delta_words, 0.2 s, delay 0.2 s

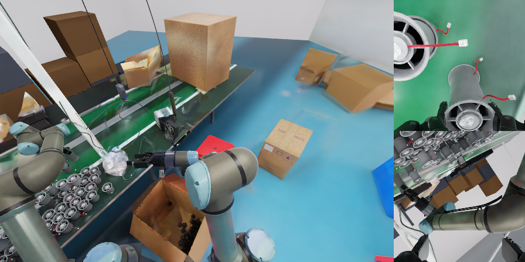R -332 635 428, -100 0 0, 0 -57 -82, 87. L -933 877 666, 13 97 23, -87 0 50, 51. Camera 970, -2 72 69, 100 2 0

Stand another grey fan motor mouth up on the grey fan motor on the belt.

R right 0 open 1 L right 0 tipaway 0 open 24
